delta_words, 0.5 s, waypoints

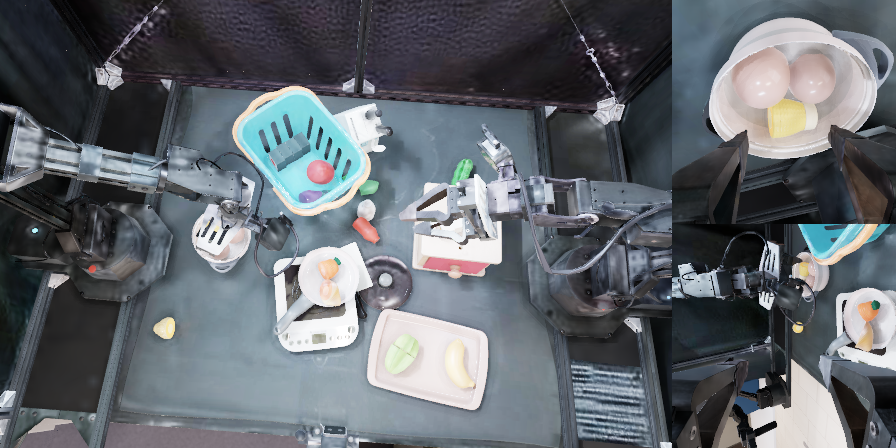R 124 623 228, -88 47 7, 47 88 -4, 55. L -215 842 298, -28 96 4, -35 -6 -93, 55. Camera 923, 2 94 34, 100 -2 0

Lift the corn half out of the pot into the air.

R tipaway 0 close 1 L left 21 down 40 tipleft 1 close 1
